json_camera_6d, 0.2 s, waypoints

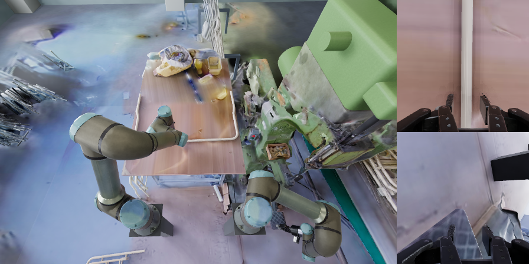R 669 795 1504, -65 17 74, -66 -60 -45, 40. L -187 54 1259, 1 54 84, -5 -84 54, 39. Camera 1122, -1 -54 -84
{"right": {"position": [0.669, 0.795, 1.504], "rotation": [-0.365, 0.782, -0.506, -0.664, -0.599, -0.447], "gripper": 0.040}, "left": {"position": [-0.187, 0.054, 1.259], "rotation": [-0.999, 0.044, -0.022, -0.049, -0.841, 0.539], "gripper": 0.039}}

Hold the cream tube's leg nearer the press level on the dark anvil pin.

{"right": {"position": [0.669, 0.795, 1.504], "rotation": [-0.365, 0.781, -0.506, -0.663, -0.600, -0.447], "gripper": 0.040}, "left": {"position": [-0.188, 0.064, 1.275], "rotation": [-0.999, 0.044, -0.022, -0.049, -0.841, 0.539], "gripper": 0.040}}
